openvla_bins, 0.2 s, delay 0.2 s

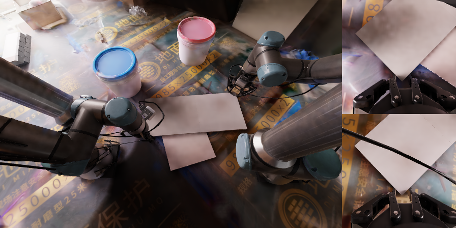R 347 -114 747, -2 48 88, -76 -58 29, 41. L -119 104 655, 7 38 92, 76 59 -29, 40. Camera 651, -2 -43 -90

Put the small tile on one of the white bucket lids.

127 129 129 124 125 129 117 128 128 128 131 131 126 117
